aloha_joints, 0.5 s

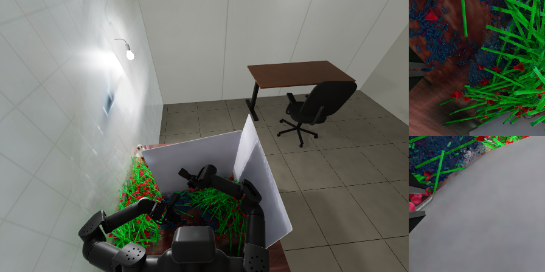R joints -79 -15 75 -87 -81 68 -23, 527 78 240, 46 34 -82, 82 -52 24, 21. L joints -58 68 -73 -125 126 52 25, 275 100 186, -4 -60 -80, -45 -70 55, 3. Camera -60 -59 1338, 69 3 -73, 2 -100 -2
[-1.004, 1.192, -1.269, -2.176, 2.195, 0.906, 0.434, 0.03, -1.383, -0.265, 1.313, -1.520, -1.406, 1.182, -0.405, 0.20]

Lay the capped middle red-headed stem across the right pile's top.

[-1.004, 1.192, -1.269, -2.176, 2.195, 0.906, 0.434, 0.00, -1.377, -0.261, 1.333, -1.517, -1.320, 1.153, -0.314, 0.21]
